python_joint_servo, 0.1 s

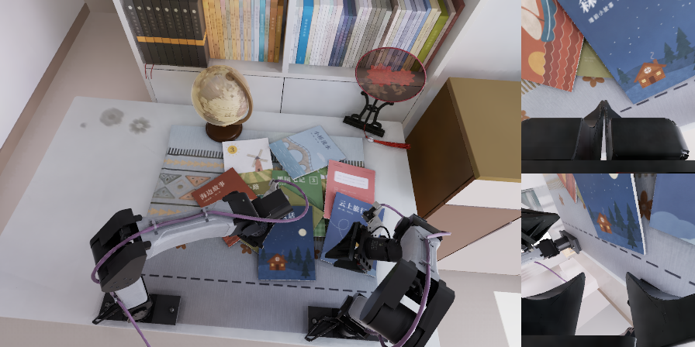R joints -32 78 41 -72 -49 -24, 150 -233 113, 21 75 -62, -18 -59 -78, 51. L joints -59 100 76 -49 -9 -28, 190 -17 98, 27 -15 -95, -50 -87 0, 0. Camera -100 -35 966, 50 2 -87, 7 -100 2
right.servo_j([-0.556, 1.368, 0.716, -1.250, -0.850, -0.417])
right.gripper.move(0.051)
left.servo_j([-1.029, 1.751, 1.321, -0.863, -0.157, -0.487])
left.gripper.move(0.000)

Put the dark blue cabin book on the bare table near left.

right.servo_j([-0.557, 1.364, 0.714, -1.253, -0.855, -0.419])
right.gripper.move(0.050)
left.servo_j([-1.061, 1.790, 1.362, -0.852, -0.180, -0.525])
